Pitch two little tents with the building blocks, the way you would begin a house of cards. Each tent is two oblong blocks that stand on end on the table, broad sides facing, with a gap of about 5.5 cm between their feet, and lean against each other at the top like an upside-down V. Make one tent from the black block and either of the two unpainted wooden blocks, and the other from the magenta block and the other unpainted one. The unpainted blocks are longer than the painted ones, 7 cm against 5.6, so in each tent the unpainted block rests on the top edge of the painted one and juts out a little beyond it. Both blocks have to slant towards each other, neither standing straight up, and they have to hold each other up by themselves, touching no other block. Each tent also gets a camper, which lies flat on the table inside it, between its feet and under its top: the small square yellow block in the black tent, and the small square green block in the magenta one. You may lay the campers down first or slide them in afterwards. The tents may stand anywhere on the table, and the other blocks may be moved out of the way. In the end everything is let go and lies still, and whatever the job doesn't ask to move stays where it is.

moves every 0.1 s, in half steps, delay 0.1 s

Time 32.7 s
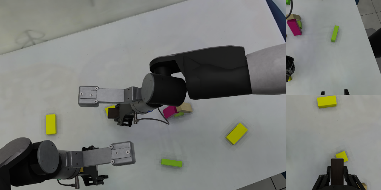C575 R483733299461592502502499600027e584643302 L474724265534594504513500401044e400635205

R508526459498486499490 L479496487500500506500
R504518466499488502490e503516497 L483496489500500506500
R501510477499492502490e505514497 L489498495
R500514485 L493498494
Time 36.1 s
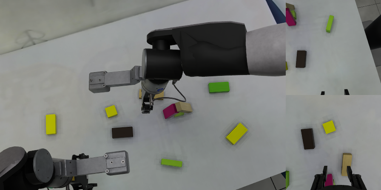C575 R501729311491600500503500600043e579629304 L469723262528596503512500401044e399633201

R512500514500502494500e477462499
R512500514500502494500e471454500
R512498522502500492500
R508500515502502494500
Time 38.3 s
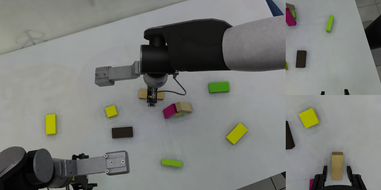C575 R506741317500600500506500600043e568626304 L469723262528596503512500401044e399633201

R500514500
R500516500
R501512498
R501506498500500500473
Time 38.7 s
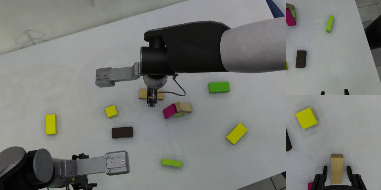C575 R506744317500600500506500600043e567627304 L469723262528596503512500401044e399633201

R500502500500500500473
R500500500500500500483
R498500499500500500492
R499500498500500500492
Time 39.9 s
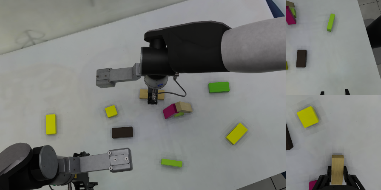C575 R506742317500600500506500600025e568626304 L470723264524597502512499401048e400633206

R507448538 L537504565499506516500
R512454545 L537504563499506516500
R514470552 L536506561500504515500
R515484555 L531506555500502513500
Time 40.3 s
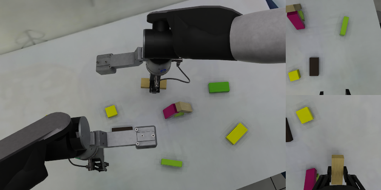C575 R508732323500600500505500600025e570620304 L476725276513599501509500400050e406634227

R514490550 L528506546498502512500
R509492538 L524504538499502510500
R505496526e504510501 L517502526500502506500
R504496522e506514502 L511506518
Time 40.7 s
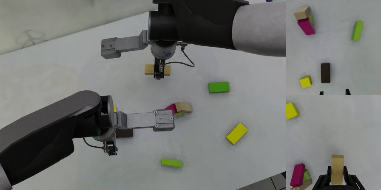C575 R510730332500600500506500600025e569618303 L481726285505600500508500400050e414635240

R504498516 L507510517499502504500
R506496516 L508510515498502506500e522492525
R504496514 L509508511
R504496514 L507506512
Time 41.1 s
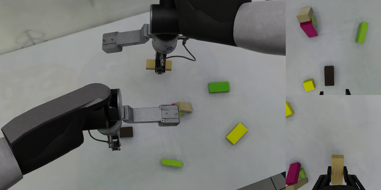C575 R511730335500600500506500600025e570619304 L483727288502600500507499400050e418634244

R502496515 L505508510501500504500
R502496513 L507508511
R502496513e504510501 L508508509
R502498509e506512502 L505506506e511490512
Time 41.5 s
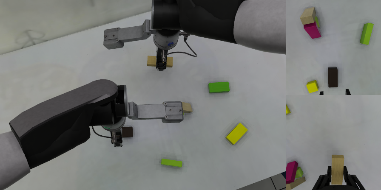C575 R512729338500600501505499600025e570619304 L484728291500600500507500400050e420634247

L504506499e508490509
hold
hold
hold
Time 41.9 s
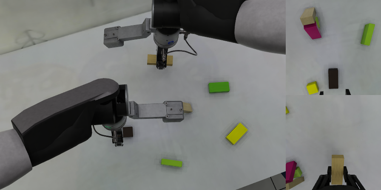C575 R512729338500600501506500600025e571620304 L484729290500600500507500400050e421633248

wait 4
L504522501
L506542500
L508550494
L506536493
L504530495
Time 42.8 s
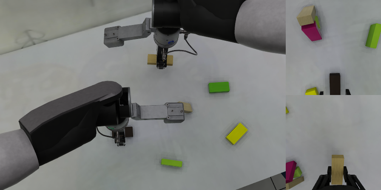C575 R512729338500600501506499600025e571620304 L485736291500600501507501400050e423637249

L503526497
L502524494e510504507
L501520496e508500507
L498516499
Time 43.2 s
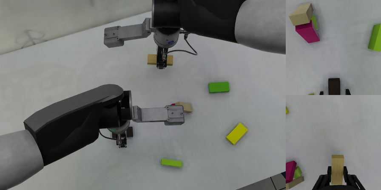C575 R512729338500600501506499600025e571620304 L486741291500600500507500400050e424639250

L500514500
L501518496
L502518494
L501510496498500501469
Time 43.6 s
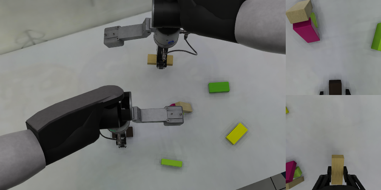C575 R512729338500600501506499600025e571620304 L485743291500600500507500400050e425640250

L501504496498500501469
L501502496500500500480
L499502498500500500492
L499502498500500500492
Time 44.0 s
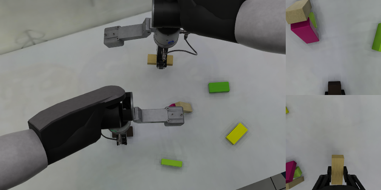C575 R512729338500600501506499600025e572621304 L485744291500600500507500400028e425640250

L501502498500500500492
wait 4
R492500491500496508490 L498476499499498496490
R484500485500494515490 L496450501501498490490
R478500475499490523490 L489442516504494478490
R472500467499488531490 L485448521505492468490
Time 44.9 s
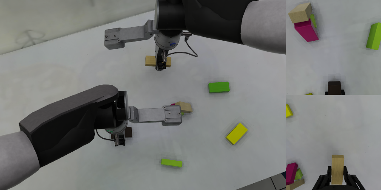C575 R508729336490599501501500600025e576621304 L485737291508600500508499400027e420638245

R475498465498488533490 L477462520506490466490
R475498465499490531490 L478472518506490466490
R473498465497490530490e557528492 L479482515506490466490
R474500463497488530490e553532491 L477488514506490466490
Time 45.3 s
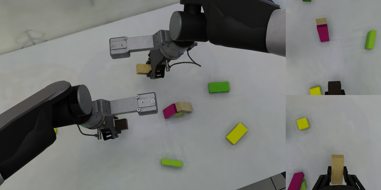C575 R502728329467594499493499600025e587624303 L482731294533594505514500401027e411638234

R476500462495488532490 L477490514506490466490
R476500462495488532490 L477492514506490466490
R477500466493488531490 L475496513506490466490
R477500466493488529490 L475498515506488466490
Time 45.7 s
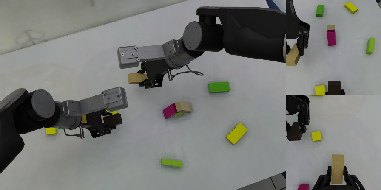C575 R497728323449585492485499599025e595629301 L479729296552585511519501402027e406641224

R478502468493490529490 L475498513507488469490
R477502466493490531490 L475500513507490469490
R479506466491490529490 L475502513508490467490
R479506466491488529490 L473504515510490467490
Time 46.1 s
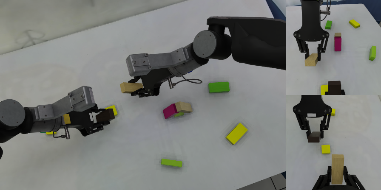C575 R491727315430569482475500597025e598636300 L474728300572566520527501404028e404646218

R478510468492488527490e500552492 L476510512509490471490
R479512471491492522490e496550493 L480512511507492475490
R480512475490494518490 L487510509506494479490
R484512483494496513490 L495510509504496487490
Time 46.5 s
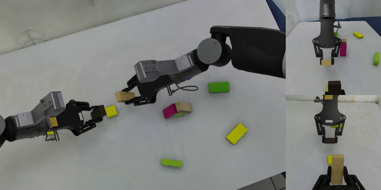C575 R487729310421555474468500595025e598644299 L470729302582549528532501405028e406652216

R488512490498498508490 L500512506502498492490
R490512491499498504490 L505508506e508522500
R490508493499498504490 L503508505501498496490e509520498
R490508491498498506490 L504506507502498494490
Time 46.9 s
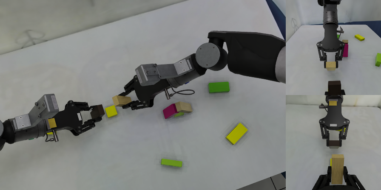C575 R485731308419552472467500594025e596648299 L470732302584546530533500406028e407655216

R490508491498498506490 L505506506502500494490
R490508491 L505504506504500495490
R493502496 L503502505
R496500499
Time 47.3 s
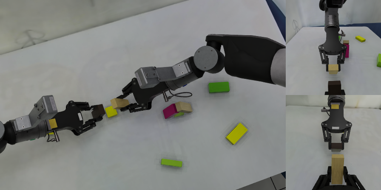C575 R484732307418550471466500594025e595649298 L470733303585543530533501406028e408657217

L501496504
R497498497 L501496502
R497496497 L503496503
R497496497 L503498503
hold
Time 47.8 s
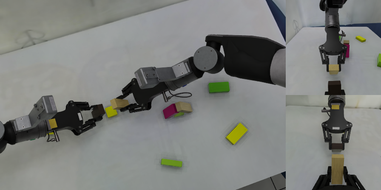C575 R484732307418550471466500594025e594649298 L470733303585543531533501406028e408658217

hold
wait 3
R494508498 L506508502
R490516497 L510514503
R490518497 L512516502
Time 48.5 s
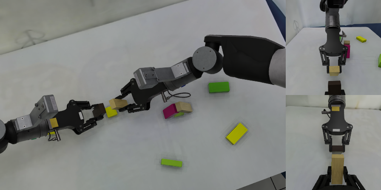C575 R483733307418549471466499594025e594650299 L471734304585543531534501406028e409658217

R492516498 L508514500
R494512498 L507512498
R496512499 L505514497
R498514499 L505516497
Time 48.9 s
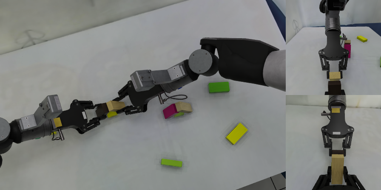C575 R481735306418549471466500594025e591652299 L472736304585542531534501406028e410660219

R498516499 L505516497
R500512500 L503512497
R502506501 L501508498
L501504498
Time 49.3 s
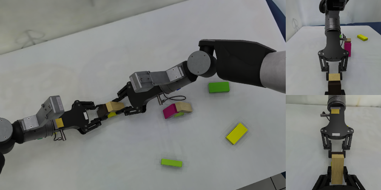C575 R481737306418549471466500594025e590653298 L473738305585543531534501406028e411661219

L501502496
L501502496
L501502496
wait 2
R501502498498498499520 L501502498498500501519
R501502498498500499520 L501502498498500501519
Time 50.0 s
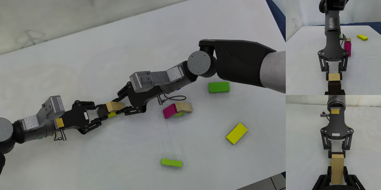C575 R481737306418549471466500594027e590653298 L473738304585543531534501406030e411661220

R498500499500500500514 L498500501500500500514
L497498503
L499498504
hold
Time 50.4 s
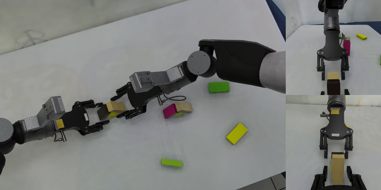C575 R481738306418549470466500594043e590653298 L473738304585543530533500406046e411661219

hold
R521482508500500500528 L479480494500500500525
R543464517500500500528 L458462485500500500525
R551446524500502500518 L446444486502498501515
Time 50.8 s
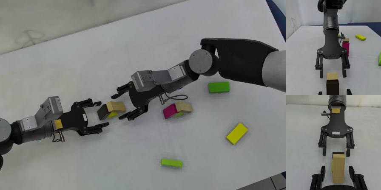C575 R485734307418549470465500594067e593651298 L470735302585543530533500406068e409658217

R548434521 L450434485
R528456512 L471458493
R508484509 L489486501
hold
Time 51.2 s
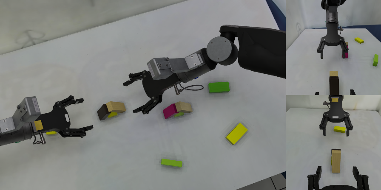C575 R491726310418549470466500594070e600645297 L463727301585543531534501406070e405654213

hold
hold
hold
hold
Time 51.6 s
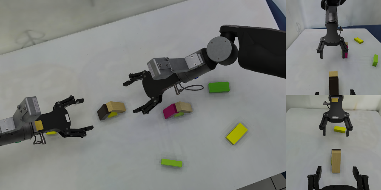C575 R491726310418549470466500594070e600645297 L463727301585543531534501406070e405654213

hold
hold
hold
hold
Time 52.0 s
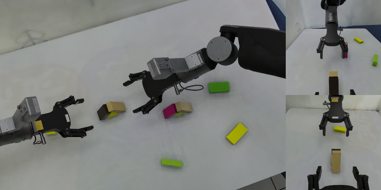C575 R491726310418549470466500594070e600645297 L463727301585543531534501406070e405654213

hold
hold
hold
hold
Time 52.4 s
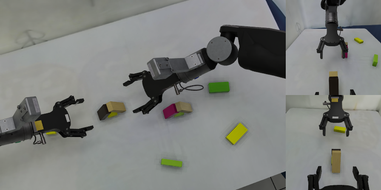C575 R491726310418549470466500594070e600645297 L463727301585543531534501406070e405654213

done
